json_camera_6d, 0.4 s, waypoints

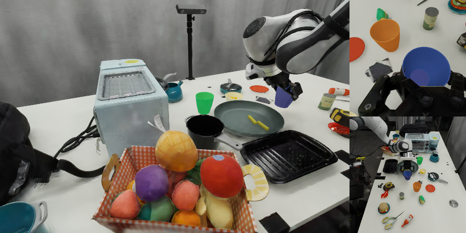R 449 -88 686, 65 49 58, 35 48 -80, 74. Camera 386, -4 -85 -52
{"arm": {"position": [0.449, -0.088, 0.686], "rotation": [0.670, -0.727, -0.147, 0.349, 0.484, -0.802], "gripper": 0.074}}

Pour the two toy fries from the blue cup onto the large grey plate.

{"arm": {"position": [0.450, -0.054, 0.705], "rotation": [0.632, -0.757, -0.166, 0.358, 0.476, -0.803], "gripper": 0.034}}
